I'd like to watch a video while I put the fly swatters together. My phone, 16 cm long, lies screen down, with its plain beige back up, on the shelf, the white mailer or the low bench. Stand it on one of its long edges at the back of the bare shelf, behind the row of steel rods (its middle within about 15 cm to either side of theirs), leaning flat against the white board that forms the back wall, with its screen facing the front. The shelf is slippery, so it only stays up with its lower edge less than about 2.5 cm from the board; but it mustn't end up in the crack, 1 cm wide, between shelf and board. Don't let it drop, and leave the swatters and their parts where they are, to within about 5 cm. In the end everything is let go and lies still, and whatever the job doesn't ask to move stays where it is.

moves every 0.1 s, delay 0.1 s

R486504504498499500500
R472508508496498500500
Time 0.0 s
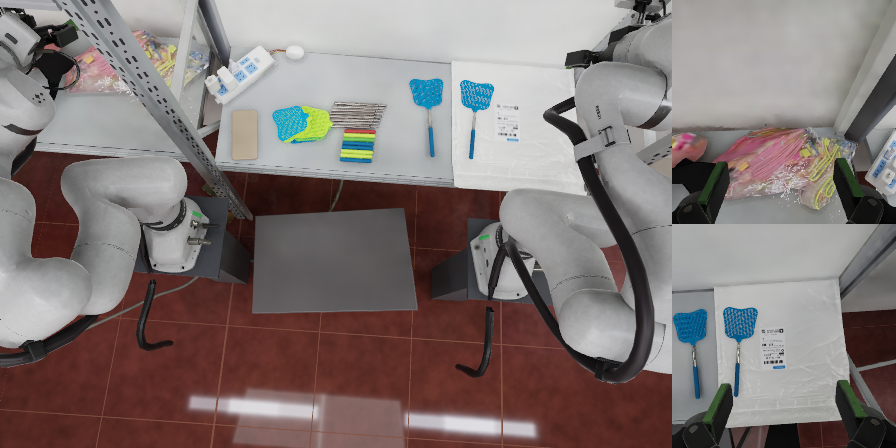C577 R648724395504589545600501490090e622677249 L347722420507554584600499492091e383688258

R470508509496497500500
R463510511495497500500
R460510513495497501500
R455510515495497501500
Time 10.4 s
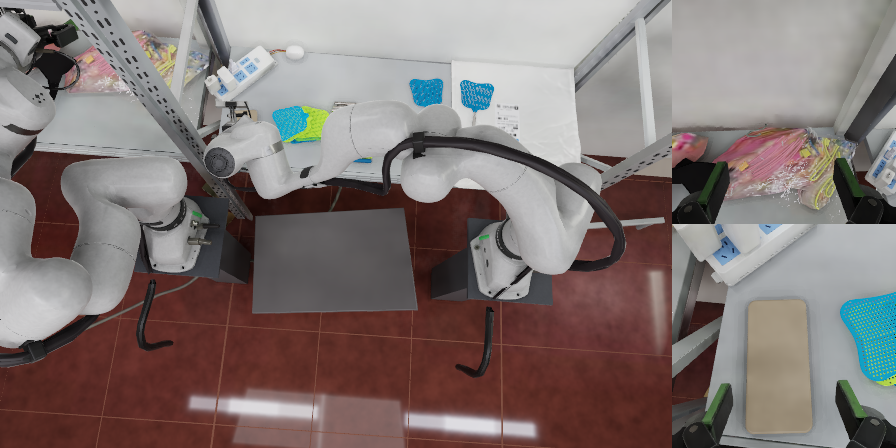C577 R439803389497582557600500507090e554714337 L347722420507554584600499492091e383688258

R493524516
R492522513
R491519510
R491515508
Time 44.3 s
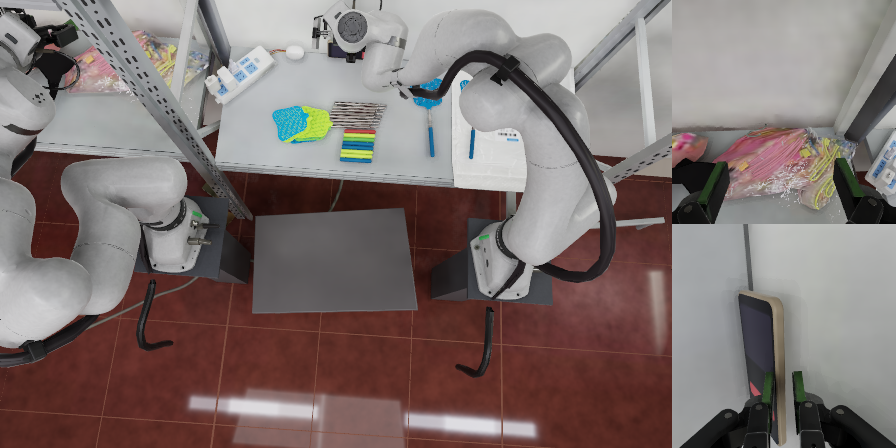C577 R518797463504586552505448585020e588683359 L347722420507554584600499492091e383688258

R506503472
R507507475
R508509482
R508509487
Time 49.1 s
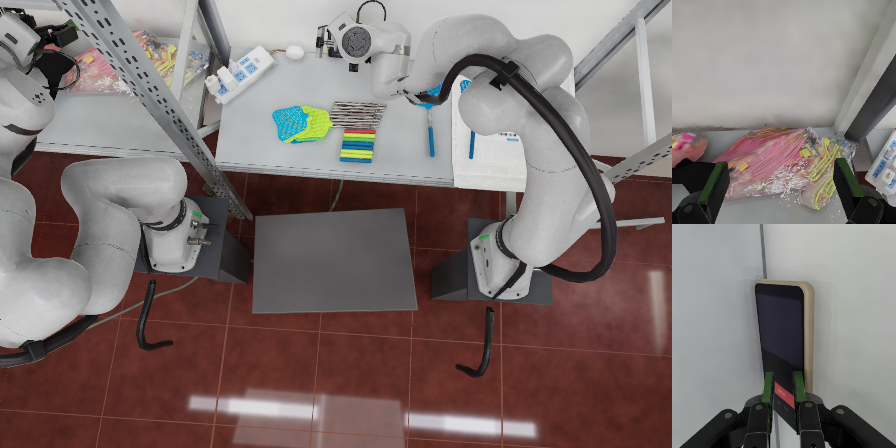C577 R521801459504584554507446584020e587683358 L347722420507554584600499492091e383688258

R497504503
R497504502
R497503501
R497503501
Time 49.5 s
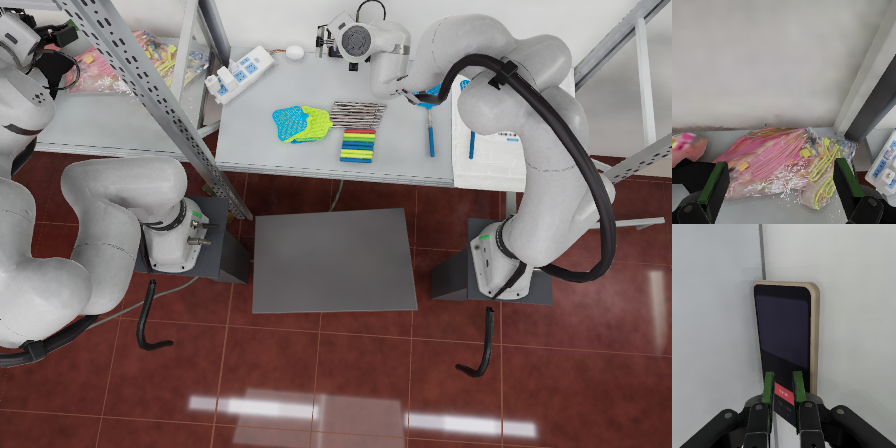C577 R521802460504584553507446584020e587683358 L347722420507554584600499492091e383688258

R497503501
R497503501
R497503501
R498502501
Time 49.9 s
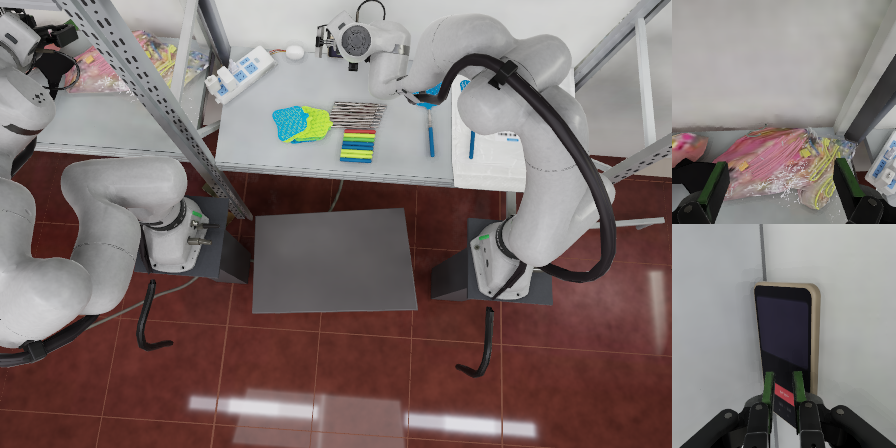C577 R521802460504585553506447584020e587683358 L347722420507554584600499492091e383688258

R499502501
hold
hold
hold
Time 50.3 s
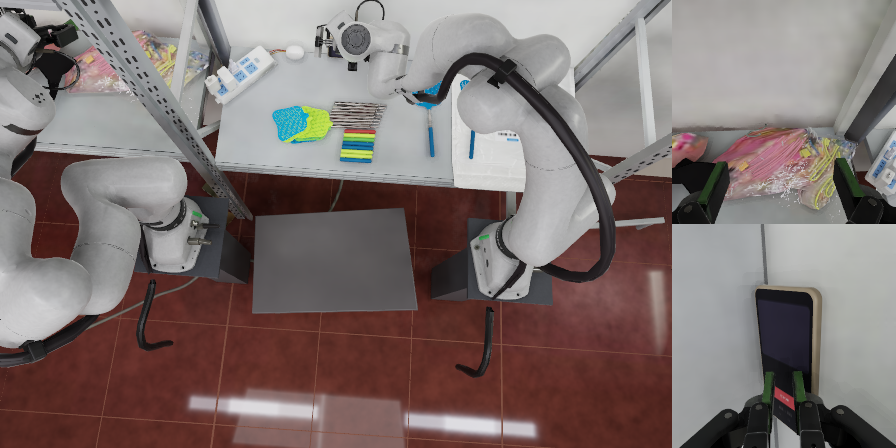C577 R520802460503585553506447585020e587684359 L347722420507554584600499492091e383688258

hold
R500492488
R500485476
R500467467500500499519
R503451459501501499519
R507435459501502499540
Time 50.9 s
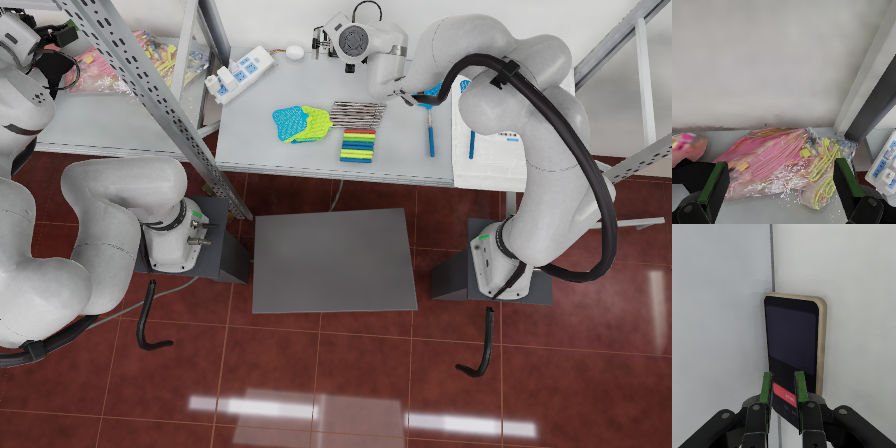C577 R517799457502585552505448585028e588681357 L347722420507554584600499492091e383688258

R510428460500502499532
R513426463500502499540
R514427464500501498540
R515450472500501498531
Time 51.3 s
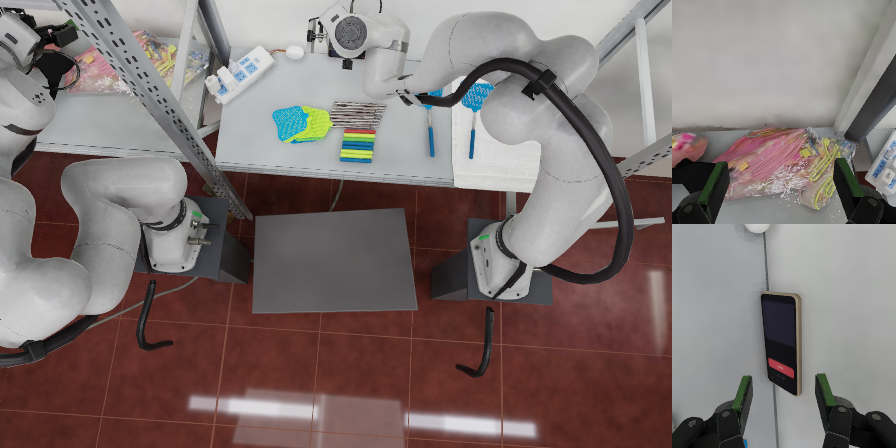C577 R515779449502585553506447585064e593671348 L347722420507554584600499492091e383688258

R514472479499500498522
R514491485499500499513
R512501490
R510502492
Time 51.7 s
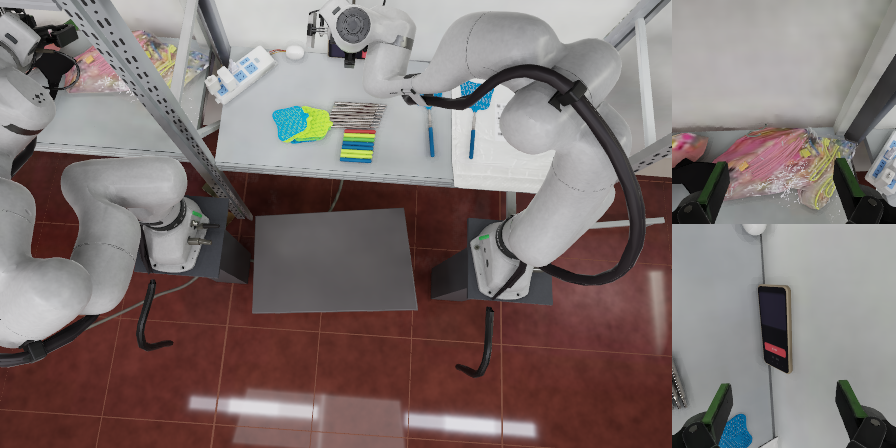C577 R517770444503585553506447585090e597665342 L347722420507554584600499492091e383688258

R509500494
R508498495
R507497495
R507497495
R507497495
R507497495
R507497495
R507497495
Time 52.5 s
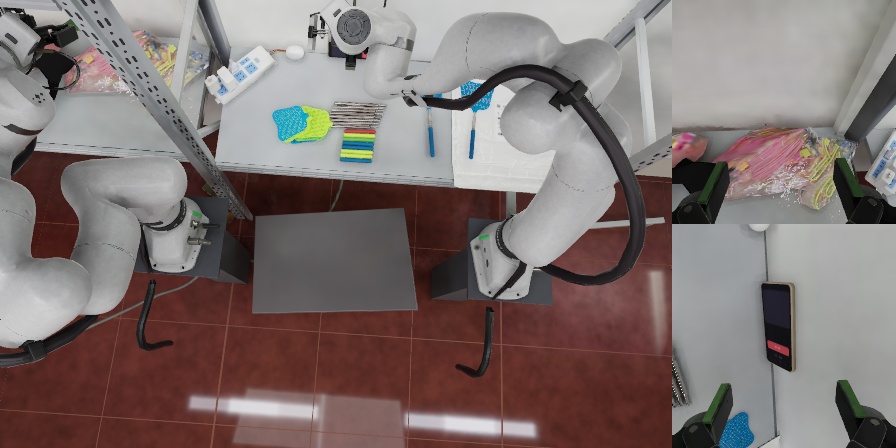C577 R517770444503585552505447585091e597665342 L347722420507554584600499492091e383688258

R506497496
R504498498
R503499499
hold
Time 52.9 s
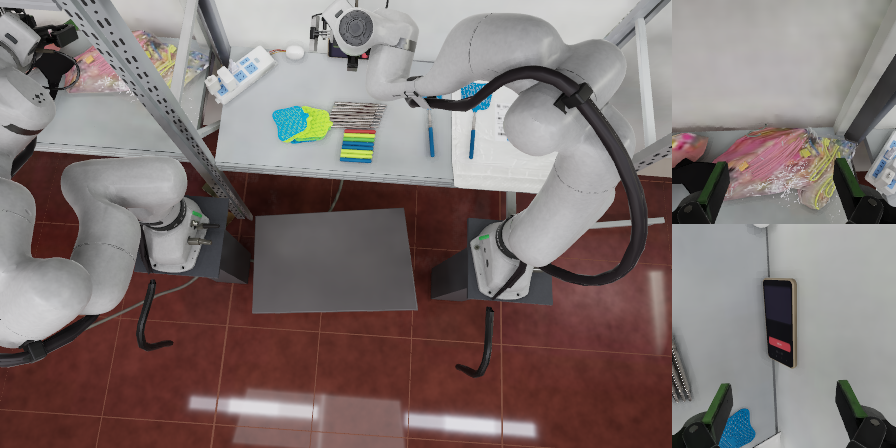C577 R519770442504585552505447585090e598664341 L347722420507554584600499492091e383688258

hold
hold
hold
hold
hold
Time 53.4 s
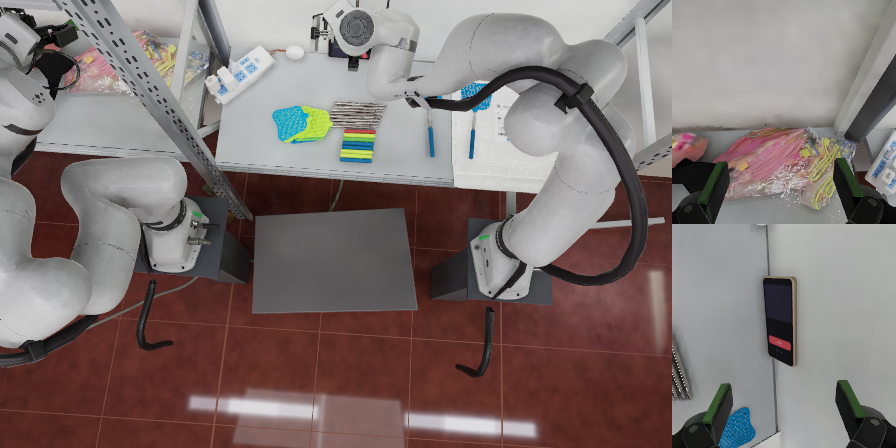C577 R519770442504585552505448585090e598664341 L347722420507554584600499492091e383688258

hold
R498500500
R498500500
hold
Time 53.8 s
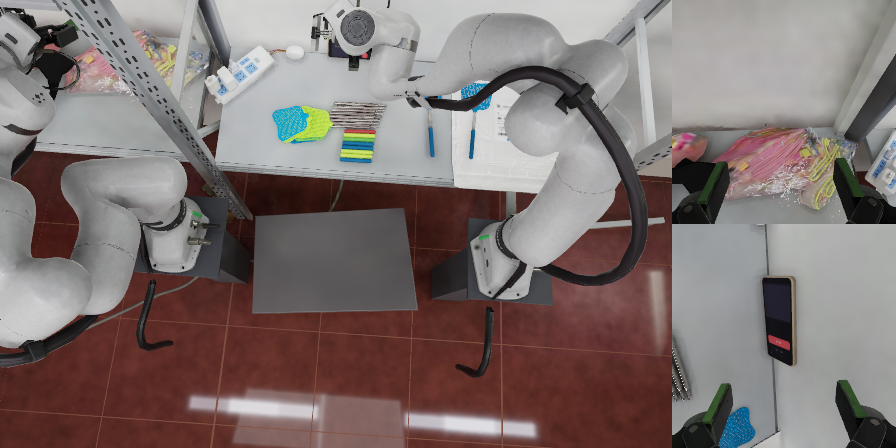C577 R519770443504585552506447585090e599664341 L347722420507554584600499492091e383688258

hold
hold
hold
hold
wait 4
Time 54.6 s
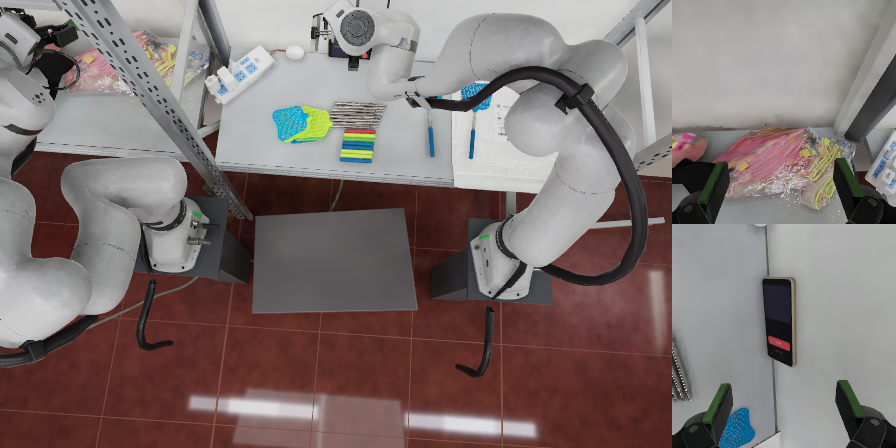C577 R519770443503585553505447585090e598664341 L347722420507554584600499492091e383688258

hold
hold
hold
hold
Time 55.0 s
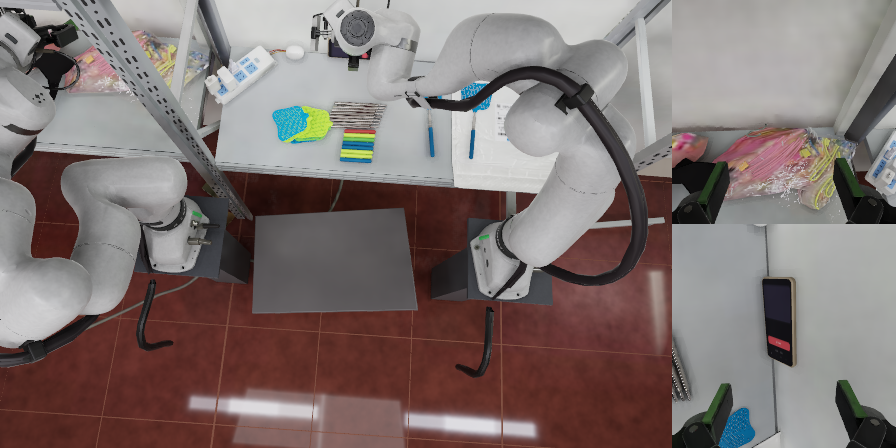C577 R519770443503585553506447585090e598664341 L347722420507554584600499492091e383688258

done
